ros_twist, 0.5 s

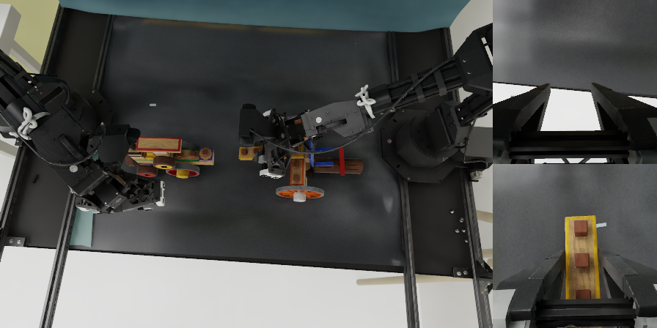R -69 -29 89, -1 49 -87, 100 1 -1, 31. L -222 217 163, 0 -1 -100, 13 -99 1, 40. Camera -307 -14 811, 27 1 -96, 7 -100 1

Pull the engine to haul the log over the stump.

right_twist: {linear: {x: 0.002, y: -0.021, z: 0.044}, angular: {x: 0.39, y: 0.01, z: -0.01}}
right_gripper: {position: 0.000}
left_twist: {linear: {x: 0.000, y: 0.000, z: 0.000}, angular: {x: 0.00, y: 0.00, z: 0.00}}
left_gripper: {position: 0.039}
